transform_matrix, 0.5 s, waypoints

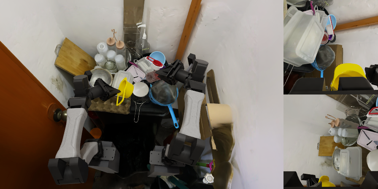R 342 -106 385, 59 77 -25, 11 -38 -92, 37. L 269 94 309, 68 -61 -41, 14 -45 88, 2. Camera -130 -50 992, 50 3 -87, 8 -100 2
right matrix: 0.798 0.110 0.593 0.342 -0.517 -0.382 0.766 -0.106 0.310 -0.918 -0.248 0.385; gripper: 0.037
left matrix: 0.722 0.141 0.677 0.269 0.658 -0.445 -0.608 0.094 0.216 0.884 -0.414 0.309; gripper: 0.002

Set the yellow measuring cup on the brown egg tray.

right matrix: 0.754 0.409 0.514 0.406 -0.239 -0.558 0.795 -0.156 0.611 -0.723 -0.323 0.359; gripper: 0.043
left matrix: 0.743 0.141 0.654 0.237 0.508 -0.755 -0.414 0.143 0.436 0.640 -0.633 0.265; gripper: 0.000
